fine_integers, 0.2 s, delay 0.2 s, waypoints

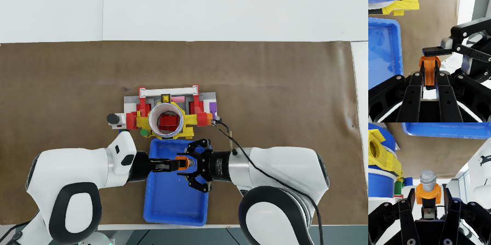R 408 14 266, -1 79 -61, -100 0 2, 54. L 409 16 268, -1 -79 -61, 0 -61 79, 14. Camera 459 2 858, 12 0 -99, -1 -100 0
40786,1354,26646,-16696,16868,8420,5354,40858,1627,26774,22273,-127,-138,1436

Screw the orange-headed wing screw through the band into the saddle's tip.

40838,788,27174,-16630,16829,8380,5381,40750,1731,26679,22401,-70,-205,0
